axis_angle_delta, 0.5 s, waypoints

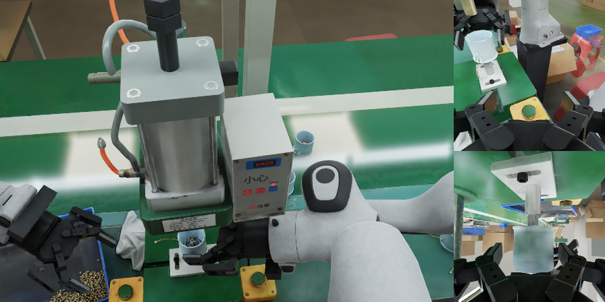R 246 -2 159, 26 92 -29, -97 26 -2, 74. L 210 170 159, -36 -77 -53, -91 42 0, 85. Camera -147 -20 844, 66 -8 -75, -12 -99 0

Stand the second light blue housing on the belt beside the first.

right position: -0.3 0.0 0.9; rotation: -0.05 1.00 -0.03 1.5; gripper: 7.4
left position: 0.0 0.0 0.0; rotation: 0.73 -0.54 0.41 0.8; gripper: 8.5
